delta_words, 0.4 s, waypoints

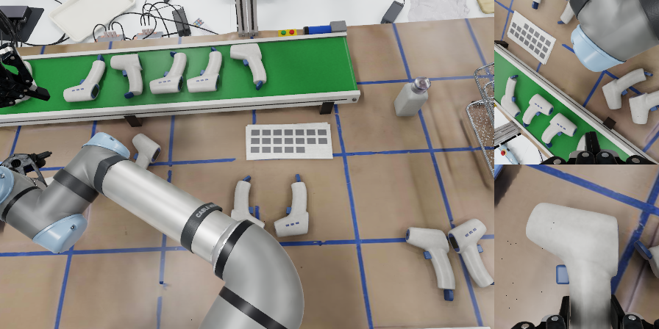R -518 762 229, -21 96 17, 88 11 46, 40. L -376 429 330, 37 89 28, -76 46 -46, 1. Camera 815, -5 91 40, 100 5 0

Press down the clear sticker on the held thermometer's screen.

R right 98 up 66 away 14 tipnear 14 cw 23 tipleft 7 close 40 L right 0 tipaway 0 close 1
